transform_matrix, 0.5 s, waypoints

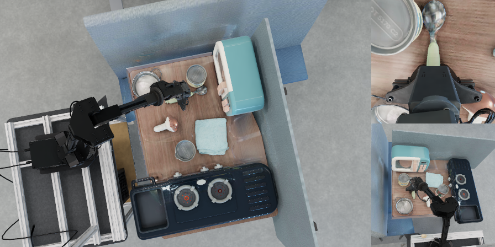R 344 119 14, 2 0 -100, 17 -99 1, 21. Camera 344 -18 964, 1 5 -100, 99 -16 0
matrix: 0.986 0.168 0.017 0.344 0.169 -0.986 -0.004 0.119 0.016 0.007 -1.000 0.014; gripper: 0.021

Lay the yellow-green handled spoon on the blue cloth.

matrix: 0.985 0.169 0.019 0.342 0.169 -0.986 -0.007 0.118 0.018 0.011 -1.000 0.039; gripper: 0.009
